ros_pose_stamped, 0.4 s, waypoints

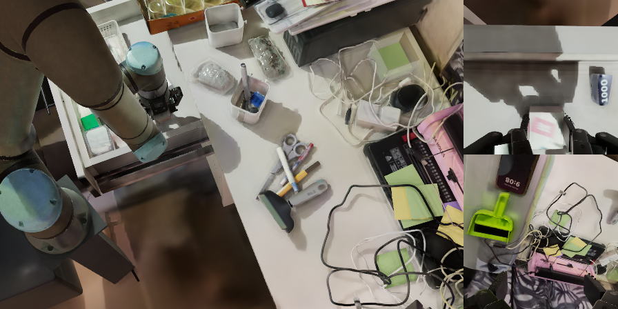R 378 -368 433, 47 1 -88, 0 100 1, 88. L 368 413 -104, 0 -1 -100, -94 34 0, 40. Camera 115 -175 1371, 21 24 -95, 76 -65 0
right_pose: {position: {x: 0.3783, y: -0.3680, z: 0.4330}, orientation: {x: 0.001, y: 0.970, z: 0.007, w: 0.243}}
right_gripper: {position: 0.0876}
left_pose: {position: {x: 0.3676, y: 0.4128, z: -0.1044}, orientation: {x: 0.573, y: -0.819, z: 0.001, w: 0.003}}
left_gripper: {position: 0.0404}

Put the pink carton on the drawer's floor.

left_pose: {position: {x: 0.3682, y: 0.4127, z: -0.1015}, orientation: {x: 0.573, y: -0.819, z: 0.001, w: 0.003}}
left_gripper: {position: 0.0554}
